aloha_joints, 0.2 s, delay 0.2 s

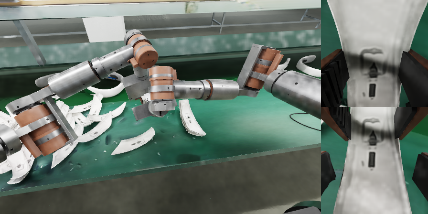R joints -10 87 17 -95 31 107 73, 612 -57 98, 74 3 -68, 17 -97 14, 72. L joints -163 -111 150 -52 -41 95 -86, 657 -47 104, 25 -9 -96, 21 -97 15, 44. Torso joints 333. Base. Head -10 43. Camera 149 -15 532, 72 -13 -68, -18 -98 0
[-2.842, -1.929, 2.610, -0.908, -0.716, 1.667, -1.502, 0.61, -0.177, 1.514, 0.302, -1.660, 0.543, 1.863, 1.270, 1.00, 0.333, 0.000, 0.000, 0.000, -0.179, 0.750]

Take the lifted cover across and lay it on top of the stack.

[-2.842, -1.929, 2.610, -0.908, -0.716, 1.667, -1.502, 0.57, -0.178, 1.513, 0.301, -1.659, 0.542, 1.860, 1.270, 0.86, 0.333, 0.000, 0.000, -0.001, -0.178, 0.749]
